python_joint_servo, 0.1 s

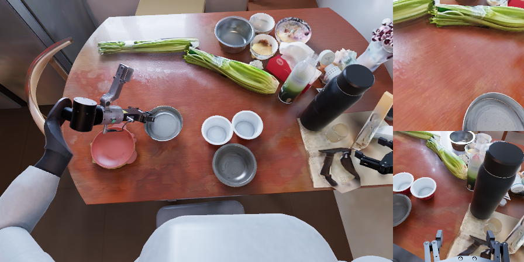R joints -53 29 78 -128 31 45 69, 251 -432 261, 75 30 -59, 37 -93 0, 71. L joints -36 48 45 -85 -53 50 -25, 501 169 56, 34 -55 -76, -63 -73 26, 4. Camera 117 26 822, 37 -3 -93, -9 -100 0
right.servo_j([-0.917, 0.501, 1.366, -2.228, 0.538, 0.781, 1.200])
right.gripper.move(0.071)
left.servo_j([-0.636, 0.833, 0.794, -1.482, -0.917, 0.879, -0.434])
left.gripper.move(0.004)

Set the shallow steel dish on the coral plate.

left.servo_j([-0.630, 0.895, 0.773, -1.522, -0.935, 0.889, -0.461])
left.gripper.move(0.000)
